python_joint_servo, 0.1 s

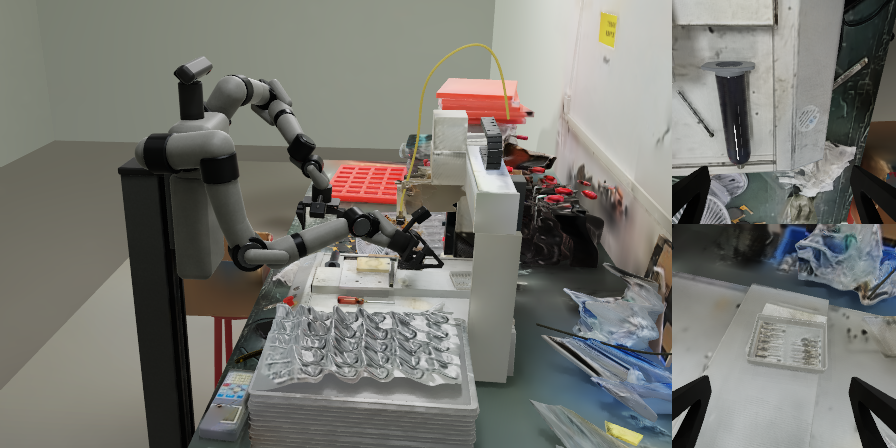R joints -6 -2 -24 -100 6 44 14, 606 8 240, 86 19 -47, 24 -97 6, 90. L joints -53 73 -76 -142 -6 59 -58, 285 174 243, -5 -1 -100, -100 0 5, 89. Camera 532 -1752 972, -10 93 -34, 99 10 0
right.servo_j([-0.100, -0.037, -0.420, -1.744, 0.104, 0.762, 0.248])
right.gripper.move(0.090)
left.servo_j([-0.928, 1.273, -1.321, -2.486, -0.104, 1.029, -1.008])
left.gripper.move(0.089)

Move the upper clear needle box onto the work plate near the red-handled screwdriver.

right.servo_j([-0.072, -0.119, -0.383, -1.689, 0.019, 0.720, 0.237])
right.gripper.move(0.089)
left.servo_j([-0.930, 1.266, -1.321, -2.489, -0.103, 1.037, -1.010])
